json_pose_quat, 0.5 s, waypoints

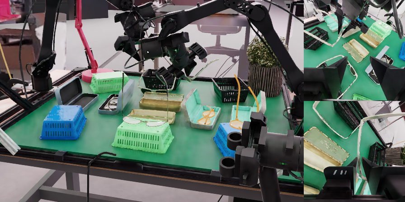R 55 -72 112, 65 -9 -76, 51 -68 52, 11. L 92 82 156, -50 -54 -68, -75 66 4, 56. Camera -1178 -266 485, 91 23 -35, 25 -97 0
{"right": {"position": [0.055, -0.072, 0.112], "rotation": [0.177, 0.867, 0.356, 0.300], "gripper": 0.011}, "left": {"position": [0.092, 0.082, 0.156], "rotation": [0.371, 0.385, -0.832, 0.150], "gripper": 0.056}}

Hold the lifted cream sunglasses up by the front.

{"right": {"position": [0.045, -0.066, 0.116], "rotation": [0.197, 0.800, 0.433, 0.366], "gripper": 0.000}, "left": {"position": [0.091, 0.061, 0.152], "rotation": [0.460, 0.507, -0.713, 0.153], "gripper": 0.057}}
